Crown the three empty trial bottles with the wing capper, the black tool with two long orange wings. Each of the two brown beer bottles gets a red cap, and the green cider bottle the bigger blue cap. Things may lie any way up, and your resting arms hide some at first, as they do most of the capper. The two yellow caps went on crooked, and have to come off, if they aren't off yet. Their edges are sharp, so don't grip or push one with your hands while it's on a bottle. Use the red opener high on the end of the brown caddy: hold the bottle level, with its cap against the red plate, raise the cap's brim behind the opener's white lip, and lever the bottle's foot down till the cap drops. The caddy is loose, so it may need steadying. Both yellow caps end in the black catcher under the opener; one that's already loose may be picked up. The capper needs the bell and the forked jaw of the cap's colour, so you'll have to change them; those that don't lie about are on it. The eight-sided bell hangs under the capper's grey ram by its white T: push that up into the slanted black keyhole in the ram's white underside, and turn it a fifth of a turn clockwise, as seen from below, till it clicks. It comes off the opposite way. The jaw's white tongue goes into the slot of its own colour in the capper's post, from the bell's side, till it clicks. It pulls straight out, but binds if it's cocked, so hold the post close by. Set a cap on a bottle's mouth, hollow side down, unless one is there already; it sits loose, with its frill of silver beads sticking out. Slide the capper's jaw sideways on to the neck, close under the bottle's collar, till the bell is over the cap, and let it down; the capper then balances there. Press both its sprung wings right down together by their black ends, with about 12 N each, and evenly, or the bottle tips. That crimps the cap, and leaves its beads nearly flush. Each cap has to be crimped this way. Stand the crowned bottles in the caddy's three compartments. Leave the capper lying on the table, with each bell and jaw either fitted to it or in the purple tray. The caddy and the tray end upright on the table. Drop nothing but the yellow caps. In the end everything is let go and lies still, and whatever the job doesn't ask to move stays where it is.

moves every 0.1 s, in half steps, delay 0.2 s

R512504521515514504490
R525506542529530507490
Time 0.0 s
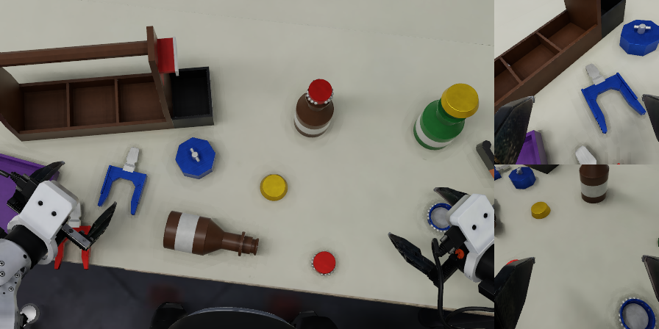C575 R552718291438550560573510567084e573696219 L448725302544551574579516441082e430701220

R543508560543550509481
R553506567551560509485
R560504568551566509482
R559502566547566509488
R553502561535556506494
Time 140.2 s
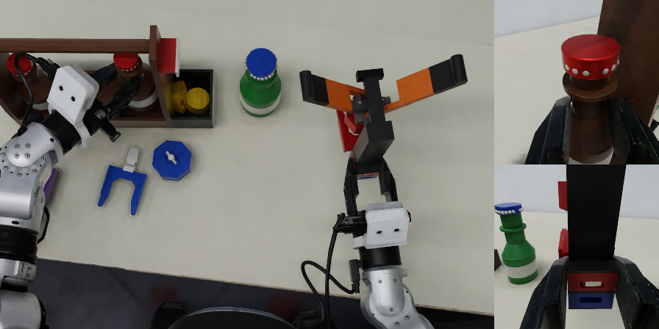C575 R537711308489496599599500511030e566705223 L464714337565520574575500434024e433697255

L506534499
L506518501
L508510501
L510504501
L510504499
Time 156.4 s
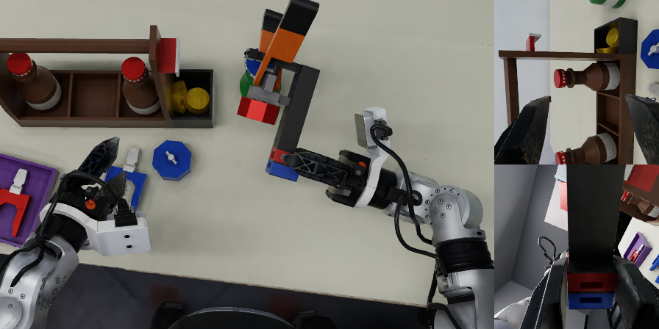C575 R509697304407476526486592537030e563697253 L463703307539539583495591460058e419679229

L581472509549554549500
L575478508548552551500
L571484507546550553500
L569484507544546554500
L561488508537538544500
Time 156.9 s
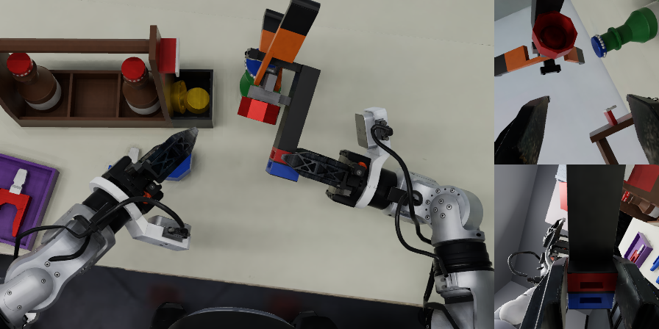C575 R509697304407475526486592537030e562698253 L485690310565522573456589513059e420677243

L555492510532530537500
L531502509516516522500
L509506507507506511500
L497506506
L499498506
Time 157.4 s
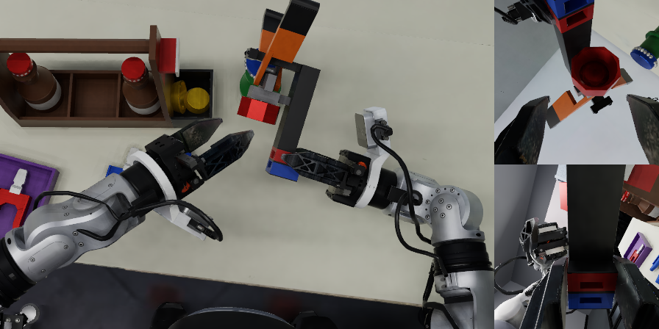C575 R509697304407476526486592537030e562698253 L498687311576524561442567546059e423679254

L498498504
L498496504
L500494504
L500496502
hold
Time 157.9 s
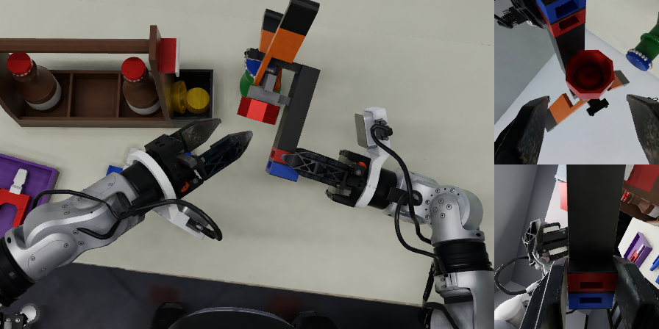C575 R509697304407476526486592537030e562698253 L498687311575525561441567546059e424679254

hold
hold
L507506513497494494500
L517514524497492490500
L525516531497492492500
L528516533
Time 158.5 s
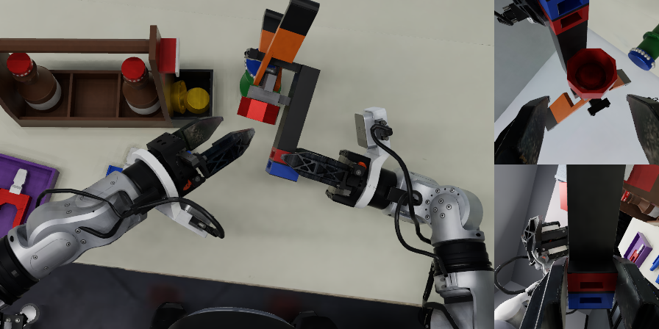C575 R509697304407476526486592537030e562698253 L499687312575523562442568545059e425681255

L525514528
L518514522
L511512513
L507506507
L504504502
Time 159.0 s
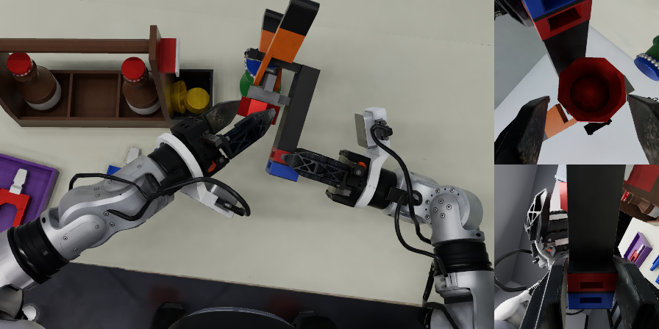C575 R509697304407476526486592537030e562698253 L504690318574521564443570543059e430686261

hold
L504500500500502500460
L504500500500502500460
L502500500500502500460
L502500500500500500460
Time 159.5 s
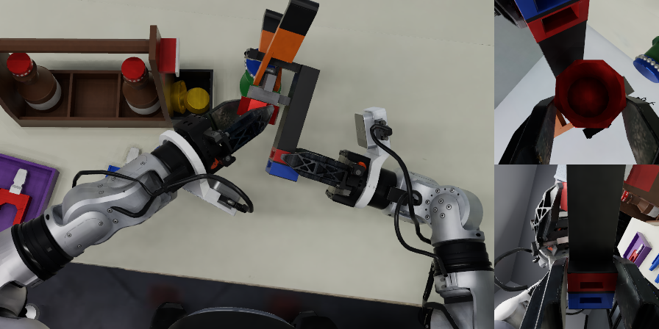C575 R509697304406476526487592537030e562698253 L505690319574522564443570543045e431687262

L502500498500500500460
L502498498494506483490
L502498498490512467490
L502498498485518453490
L502496498485520451490
